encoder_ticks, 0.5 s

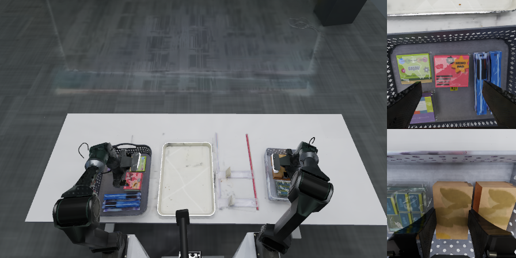R joints -27 106 -63 4 50 -116, 297 -445 46, 3 2 -100, 99 -10 3, 46. L joints 5 91 -55 -14 61 102, 271 275 115, -1 -15 -99, -100 4 1, 89. Camera -84 -18 1031, 54 0 -84, -1 -100 -1
1744,3260,1326,2089,2617,728,46,2106,3081,1419,1890,2739,3210,89

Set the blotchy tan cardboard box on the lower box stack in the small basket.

1742,3265,1330,2090,2613,727,41,2106,3081,1419,1890,2739,3210,89
